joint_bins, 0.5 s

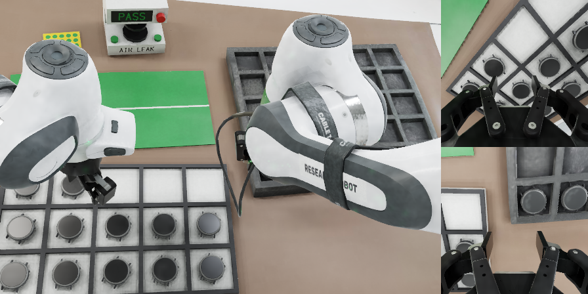R joints 12 -11 12 -139 1 128 21, 417 -216 112, 0 -3 -100, 6 -100 3, 60. L joints -20 -5 -23 -137 -3 133 6, 376 107 78, 0 0 -100, -69 -73 0, 60. Camera 3 -1 858, 51 -15 -85, -4 -99 15

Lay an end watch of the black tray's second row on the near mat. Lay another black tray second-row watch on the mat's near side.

144 121 127 119 130 131 70 176 128 128 128 128 128 128 128 175
